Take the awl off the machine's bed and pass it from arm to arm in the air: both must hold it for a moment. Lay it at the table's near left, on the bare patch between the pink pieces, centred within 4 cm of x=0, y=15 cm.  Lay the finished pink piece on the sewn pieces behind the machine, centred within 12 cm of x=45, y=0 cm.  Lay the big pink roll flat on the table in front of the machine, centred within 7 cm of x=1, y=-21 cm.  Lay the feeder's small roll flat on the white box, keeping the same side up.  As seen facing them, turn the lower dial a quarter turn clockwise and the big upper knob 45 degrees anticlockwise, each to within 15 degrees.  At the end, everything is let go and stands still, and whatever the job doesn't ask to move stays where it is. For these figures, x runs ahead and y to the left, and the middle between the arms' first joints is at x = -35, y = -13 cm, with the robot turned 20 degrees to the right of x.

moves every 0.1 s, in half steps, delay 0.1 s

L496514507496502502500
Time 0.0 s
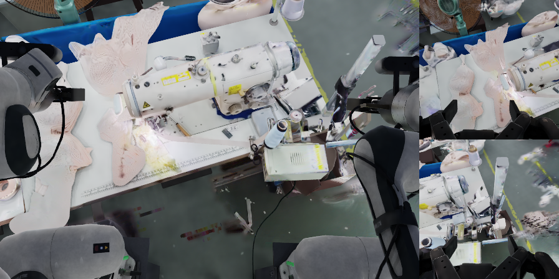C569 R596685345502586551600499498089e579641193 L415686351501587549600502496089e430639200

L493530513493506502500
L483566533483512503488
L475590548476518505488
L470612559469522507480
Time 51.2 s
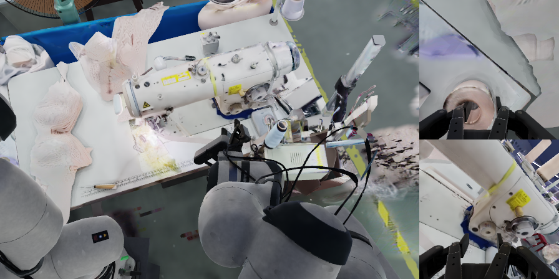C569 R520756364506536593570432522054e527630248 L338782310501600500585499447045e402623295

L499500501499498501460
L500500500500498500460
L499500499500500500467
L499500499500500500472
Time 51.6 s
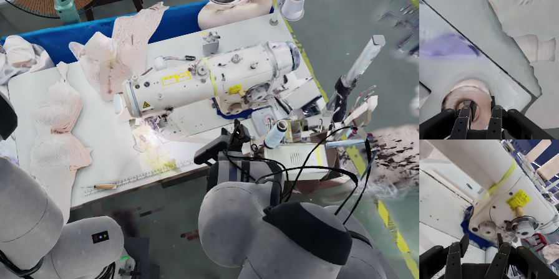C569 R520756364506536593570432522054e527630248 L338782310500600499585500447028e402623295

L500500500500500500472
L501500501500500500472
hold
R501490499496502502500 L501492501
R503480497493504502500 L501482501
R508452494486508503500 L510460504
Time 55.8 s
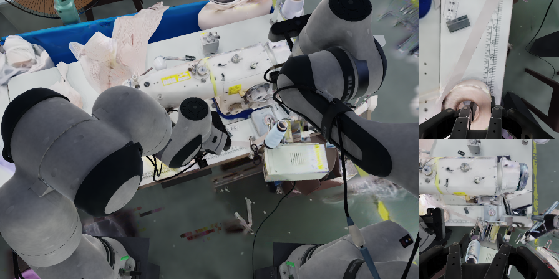C569 R552700365495598517595500531054e591614241 L493781344499600500539500408028e452622292

hold
hold
L500500500500500500515
L500500500500498500515
L500500500500498500515
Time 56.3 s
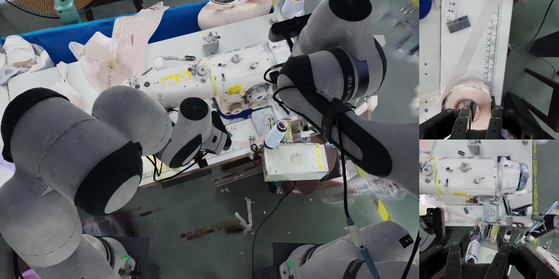C569 R552700365495598517595500531054e591614241 L493781344500600500539500408031e452622292

L500500500500500500509
L500490500
L500480500
L497452497
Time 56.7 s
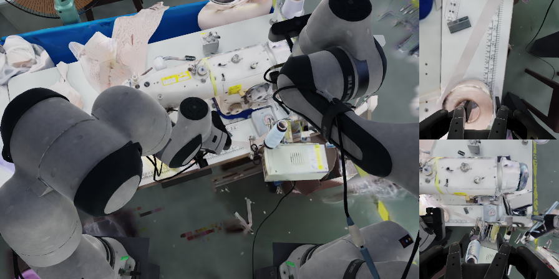C569 R552700365495598517595500531054e591614241 L493780344500600500539500408043e451621290

L494432495
L484414485
L474408475
L475432477
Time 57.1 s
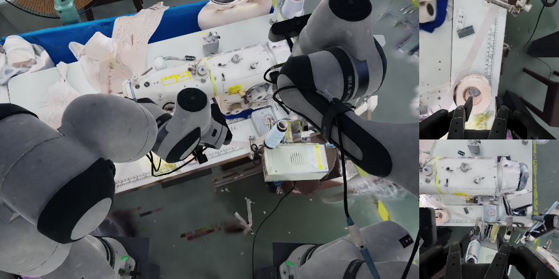C569 R552700365495598517595500531054e591614241 L492766343500600500539500408043e443616281

L482458484
L491490495
hold
hold
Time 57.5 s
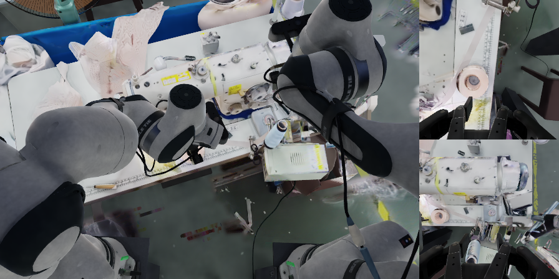C569 R552700365495598517595500531054e591614241 L489759340500600500539500408043e435613273

hold
hold
hold
hold
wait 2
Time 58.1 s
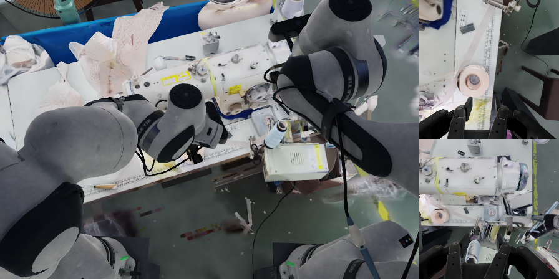C569 R552700365495598517595500531054e591614241 L489759340500600500539500408043e435613272

hold
hold
hold
hold
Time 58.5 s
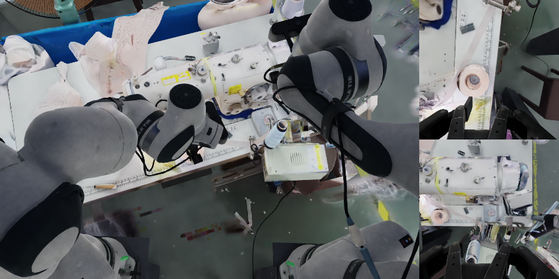C569 R552700365495598517595500531054e591614241 L489759340500600500539500408043e435613272

hold
hold
hold
hold
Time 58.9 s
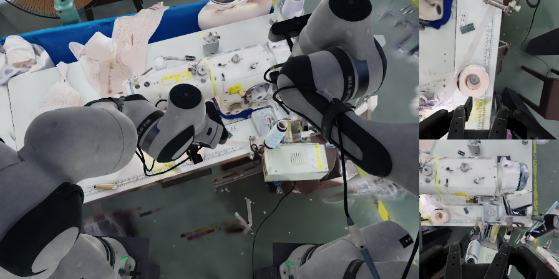C569 R552700365495598517595500531054e591614241 L489759340500600500539500408043e435613272

done
